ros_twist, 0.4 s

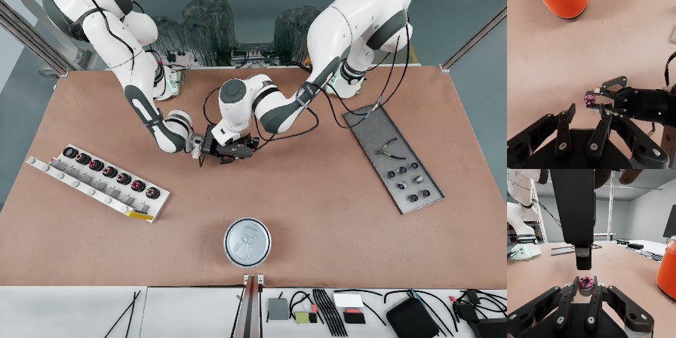R 459 -41 135, 15 96 -22, 99 -16 0, 36. L 460 -36 192, -1 -1 -100, -16 -99 1, 57. Camera 818 25 943, -33 -2 -94, 0 100 -2

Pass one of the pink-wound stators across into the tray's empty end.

right_twist: {linear: {x: 0.001, y: 0.000, z: 0.000}, angular: {x: 0.00, y: 0.00, z: 0.00}}
right_gripper: {position: 0.000}
left_twist: {linear: {x: 0.001, y: 0.000, z: 0.001}, angular: {x: 0.00, y: 0.00, z: 0.00}}
left_gripper: {position: 0.058}
